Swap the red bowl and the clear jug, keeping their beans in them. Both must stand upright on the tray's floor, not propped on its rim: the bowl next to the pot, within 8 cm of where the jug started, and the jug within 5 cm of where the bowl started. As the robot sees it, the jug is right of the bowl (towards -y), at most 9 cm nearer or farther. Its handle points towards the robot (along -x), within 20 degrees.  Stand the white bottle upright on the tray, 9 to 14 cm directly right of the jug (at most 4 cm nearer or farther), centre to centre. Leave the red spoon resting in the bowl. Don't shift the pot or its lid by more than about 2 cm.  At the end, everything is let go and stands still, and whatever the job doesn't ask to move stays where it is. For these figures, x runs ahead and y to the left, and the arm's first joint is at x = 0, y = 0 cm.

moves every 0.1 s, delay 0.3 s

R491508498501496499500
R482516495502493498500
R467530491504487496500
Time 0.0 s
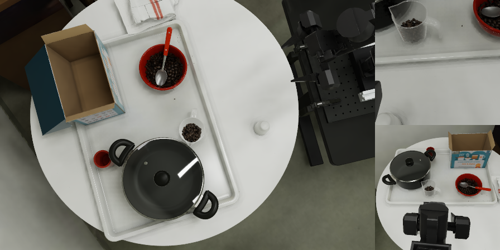C581 R562703318427566484478500598085

R457537488504482495500
R452543487505480494500
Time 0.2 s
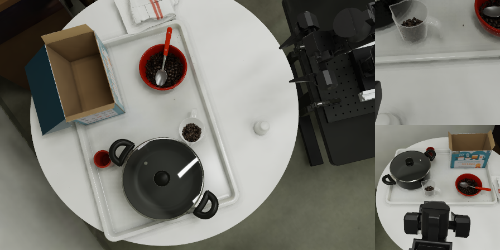C581 R560705318428567482475499597085

R451543487505480494500
R451543487505480494500
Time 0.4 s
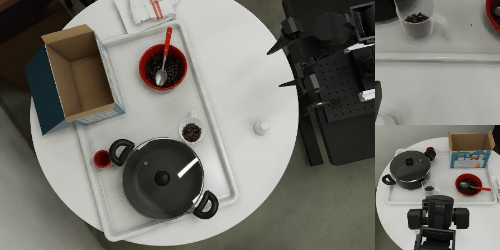C581 R553712316432570477466498594085

R450542487504480494500
R451542487505480494500
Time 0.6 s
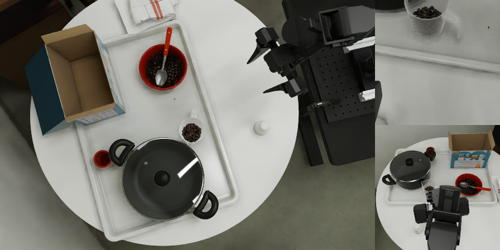C581 R543721313439573470452497588085

R452542487505480494500
R461534490504484495500
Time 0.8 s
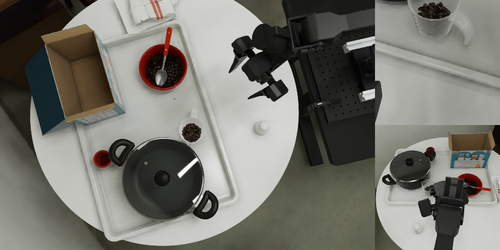C581 R533729311447577464441497580085

R470526492503487496500
R485513497501494498500
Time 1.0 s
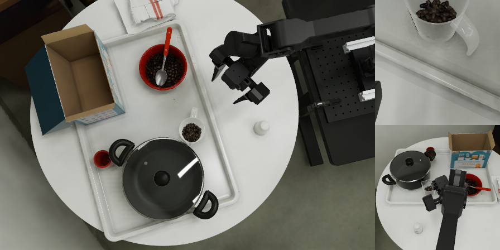C581 R523738309456580460430497571085

R495504499
hold
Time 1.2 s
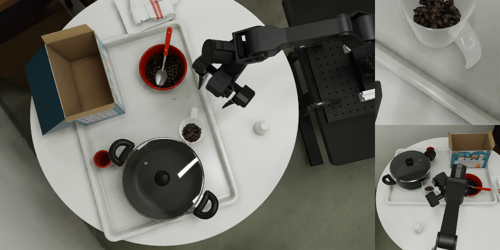C581 R516745307463583457422498563085

hold
hold
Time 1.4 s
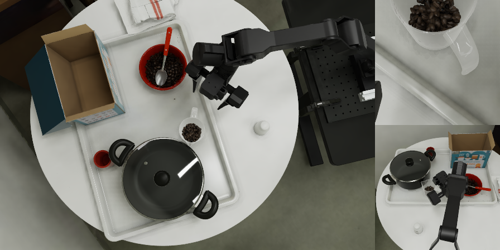C581 R514748306466583456420499560085

hold
R497510496
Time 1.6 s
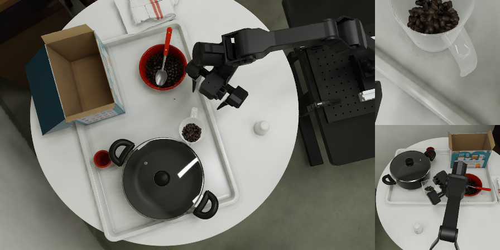C581 R514748306466583456420499560085

R494518493500499500500
R491526489500498500500
R489528487500498500500
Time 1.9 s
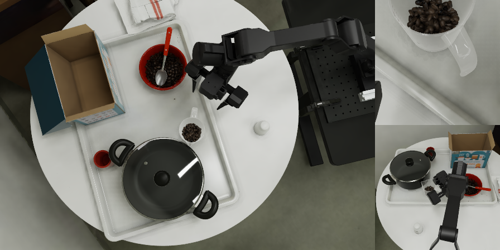C581 R513748306466583456420499560085

R489526487
R491523488
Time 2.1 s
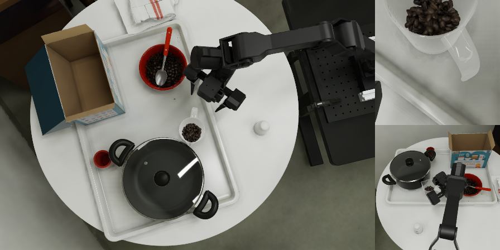C581 R512752304466583456420499560085

R492517490
R493514491
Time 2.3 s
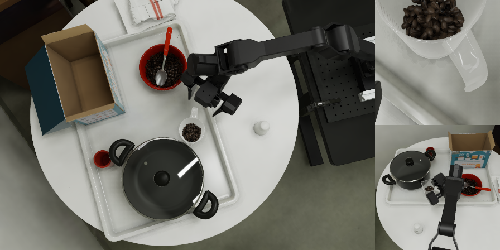C581 R510758302467583455419499558085

R499508493500499500482
R504503495500500500482
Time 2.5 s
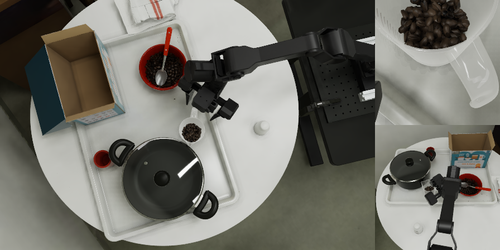C581 R509763299467583455419499558085

R506500496500500500478
R506499494500500500494
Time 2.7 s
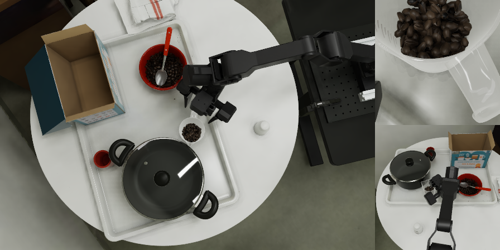C581 R508765298467583455419499558080

R506499496500500500479
R506499495500500500491
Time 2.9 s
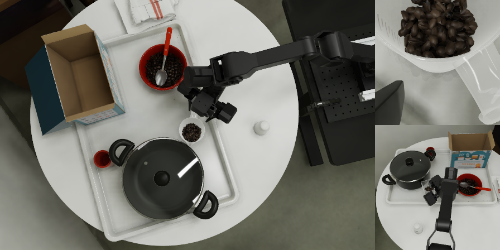C581 R508766297467583455419499558060

R503500497500500500460
R501500498500500500465
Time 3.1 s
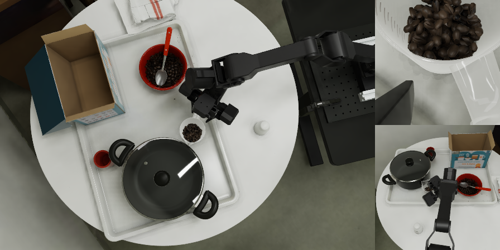C581 R510766296468583455418500558049

R500499500500500501474
R500500500500500500482
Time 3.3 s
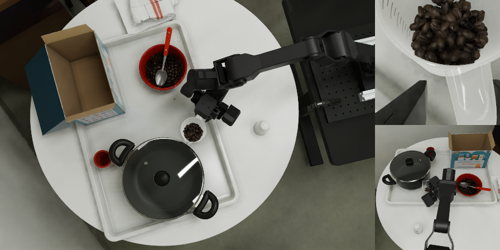C581 R511766296468583455418500558030

R500499500500500500482
R500499500500500500482
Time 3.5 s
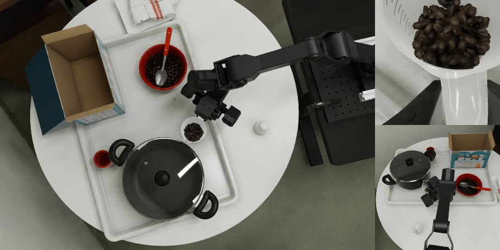C581 R511766295468583455418500558018

hold
hold
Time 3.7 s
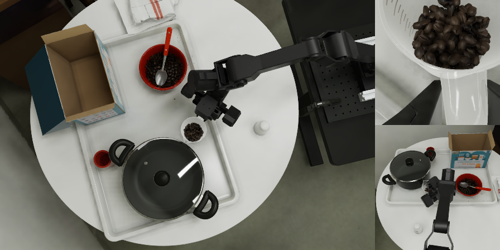C581 R511766295468583455418500558018

hold
R502489504500505500490
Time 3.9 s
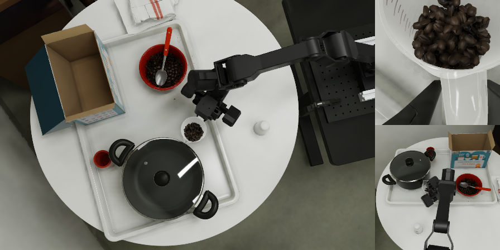C581 R511766295468583455418500558018

R505479508500510500490
R514471524500518500490
R522470537499522500490
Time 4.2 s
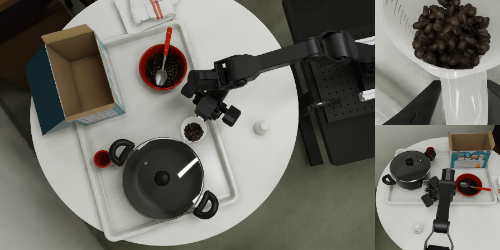C581 R511765296467583455419500559018

R528479548499523500490
R530487553500521500490
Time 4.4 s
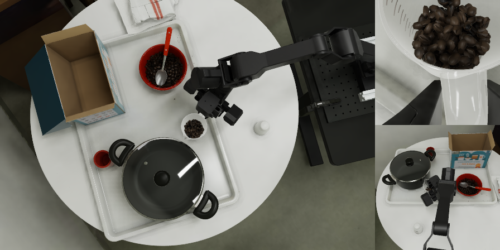C581 R513760298464583459424499565018

R532496554500521499490
R532499555499522499490
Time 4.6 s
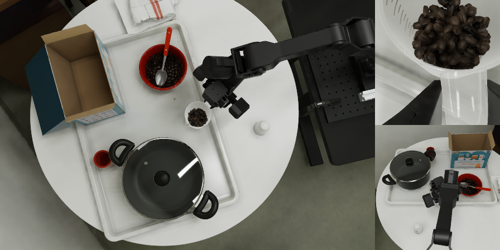C581 R518754306457583465436500577018

R533503556499523500490
R533506556500522500490
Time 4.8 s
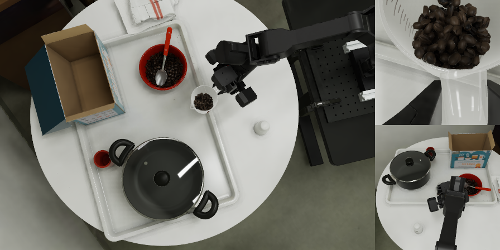C581 R524752317453583471447499585018

R532509556500522500490
R532512554499521500490
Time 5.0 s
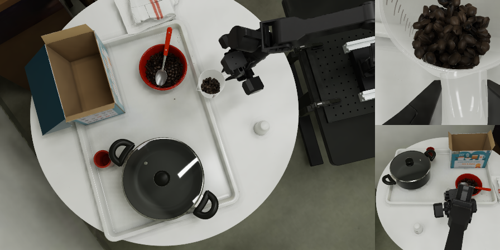C581 R530752328449583479462500592018

R527518546499517500490
R522523538500513500490
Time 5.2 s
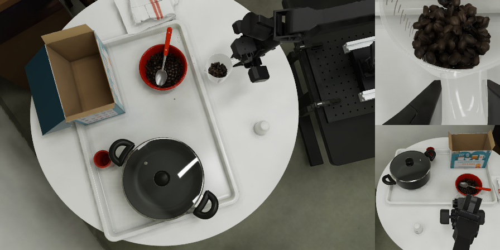C581 R537753339446583487476500597018

R513525522500506500490
R507524512
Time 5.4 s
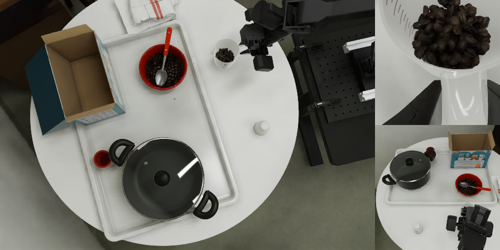C581 R543755349445583494490500600018

R502519504
R501515501
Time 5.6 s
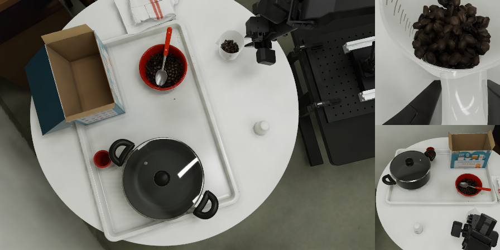C581 R547760356445583499498500600018

R499507500
R500504500
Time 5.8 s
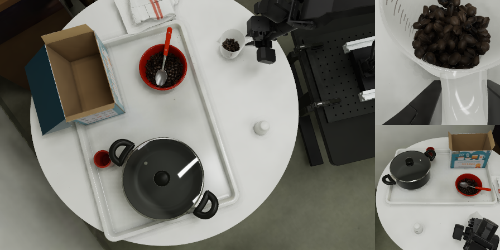C581 R548764358444583499499500600018

hold
hold
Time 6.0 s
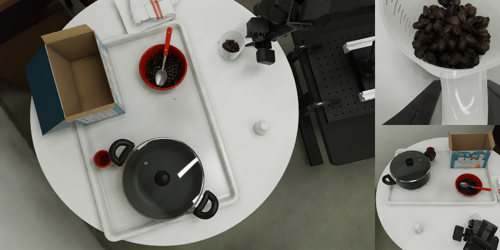C581 R549767358444583499498500600018

R500501500500500499518
R501500500500500499518
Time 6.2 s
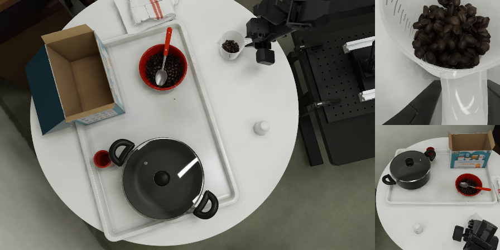C581 R548767358444583499498500600018

R504489500500500500523
R507479500500500500507
R501474496497506500509
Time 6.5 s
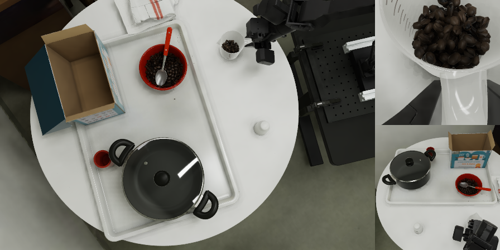C581 R548767358444583499498500600026

R493475492493513500507
R479478486485524501500
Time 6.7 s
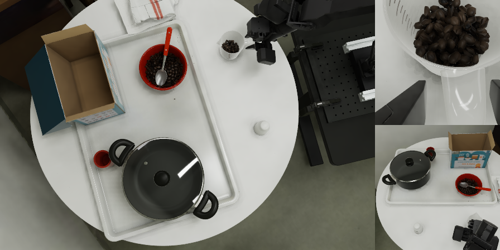C581 R549764358444583499498500600036

R469482483480532501500
R465487481478536501496
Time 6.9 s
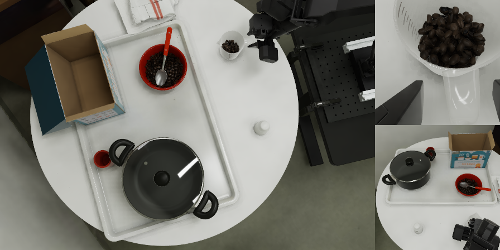C581 R549759357444583499503503600039

R467490482478537501500
R467494482478536501494
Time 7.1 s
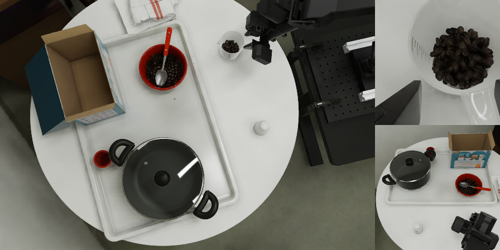C581 R544755354444583501521514597040

R465496482478536501500
R463500480477536501494
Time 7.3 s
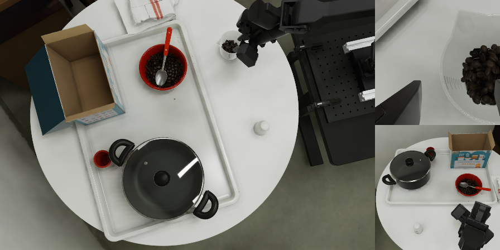C581 R537753350444583502544528585039

R461502479478536501494
R458504478478536501495
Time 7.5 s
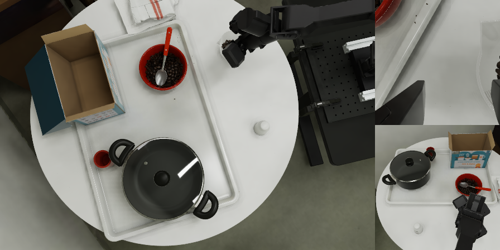C581 R530752346445583504564539566036

R457506478478535500500
R466506482482528500500
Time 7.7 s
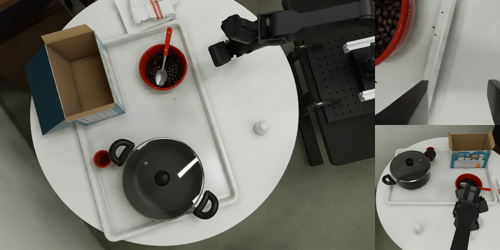C581 R522753342446584506578548542030

R476504487486522500500
R489502495494512500500
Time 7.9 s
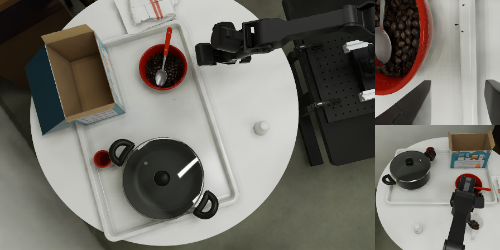C581 R514754338447585507584552514029

R496500499498505500500
hold
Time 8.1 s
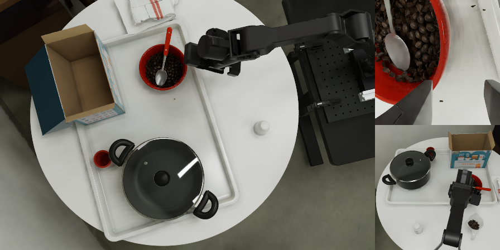C581 R507755334449586507585552491028

hold
hold
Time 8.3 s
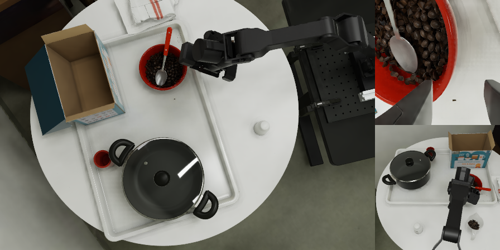C581 R505756333449586508584551483028

hold
hold
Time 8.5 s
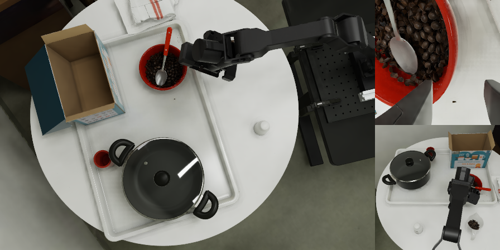C581 R505756333449586508584551483028

R493510502500500501500
R486520503501500502500
R482529504
R481530504
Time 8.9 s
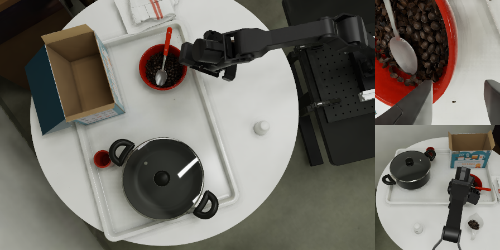C581 R505756333449586508584551483028

R483525504500500501493
R487520503500500501493
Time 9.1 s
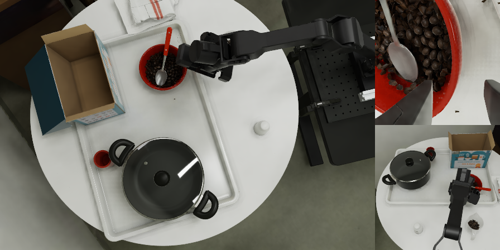C581 R502761334448585508584552483028

R494511501500500500477
R500504500500500500482
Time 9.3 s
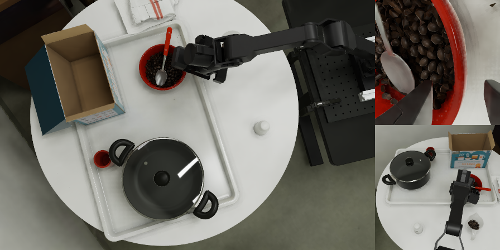C581 R499767335448585509584552484026

R502501500500500500492
R501501500500500500494
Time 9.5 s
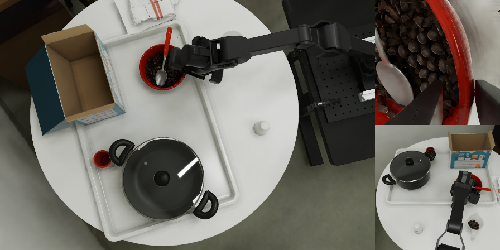C581 R496771336448585509583553484013

R500500500500500500494
R500500500500500500494
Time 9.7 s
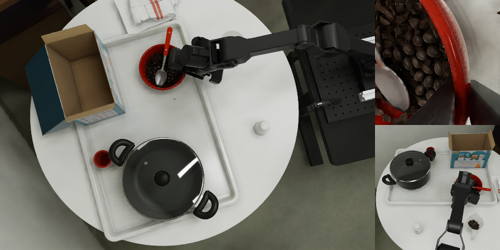C581 R497771336448585509583553484006

R501492497
R502483495
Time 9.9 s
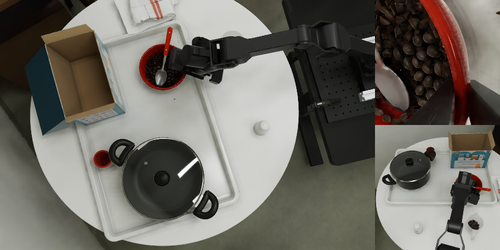C581 R497771336448585509583553484006

R503484493500492500494
R503488492500485501494
R506494487500477500494
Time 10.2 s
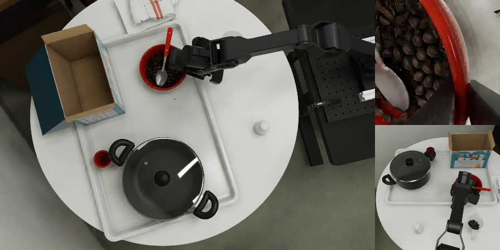C581 R497771335448585509584552484006

R509496480501473499494
R510496476501471500494
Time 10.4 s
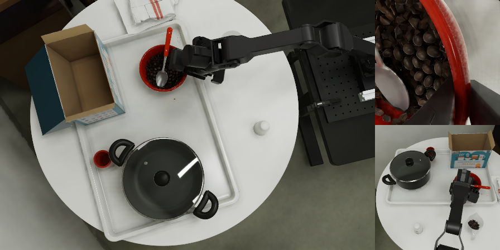C581 R498767334448585506584553489006

R511497474501470500494
R511498475501470500494
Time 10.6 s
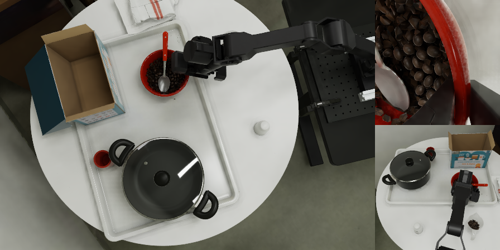C581 R499766331448585497585552503006

R512499476501470500494
R511498477500472501494
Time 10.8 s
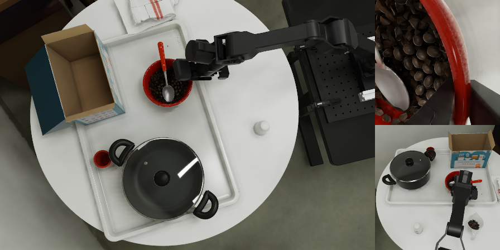C581 R501766326450585486583552521006

R511500477500473500494
R507500483500479500494
